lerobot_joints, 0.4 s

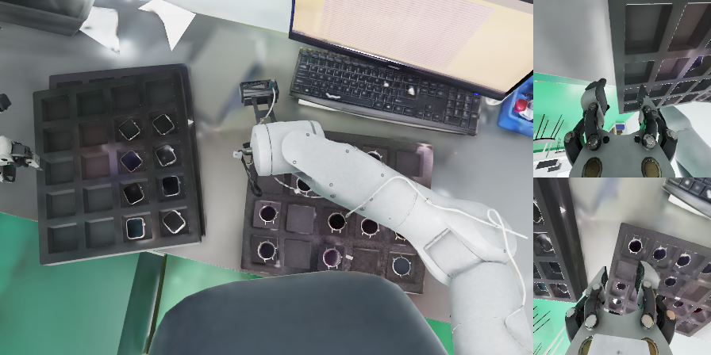R joints -27 -72 26 -91 -46 57 85, 467 -16 137, 33 11 -94, 9 -99 -9, 50. L joints 8 -36 -6 -48 -8 -4 -81, 461 474 122, -6 -16 -98, 9 -98 16, 51. Camera 191 4 994, 24 -2 -97, -7 -100 0
{"right_j1.pos": -27.1, "right_j2.pos": -72.4, "right_j3.pos": 25.6, "right_j4.pos": -91.0, "right_j5.pos": -45.7, "right_j6.pos": 57.3, "right_j7.pos": 85.5, "right_grip.pos": 42, "left_j1.pos": 8.5, "left_j2.pos": -36.4, "left_j3.pos": -5.8, "left_j4.pos": -48.2, "left_j5.pos": -8.3, "left_j6.pos": -4.1, "left_j7.pos": -81.2, "left_grip.pos": 42}

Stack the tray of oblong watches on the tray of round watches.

{"right_j1.pos": -28.3, "right_j2.pos": -84.9, "right_j3.pos": 27.0, "right_j4.pos": -80.6, "right_j5.pos": -51.6, "right_j6.pos": 57.3, "right_j7.pos": 84.6, "right_grip.pos": 42, "left_j1.pos": 8.5, "left_j2.pos": -36.4, "left_j3.pos": -5.8, "left_j4.pos": -48.2, "left_j5.pos": -8.3, "left_j6.pos": -4.1, "left_j7.pos": -81.2, "left_grip.pos": 42}
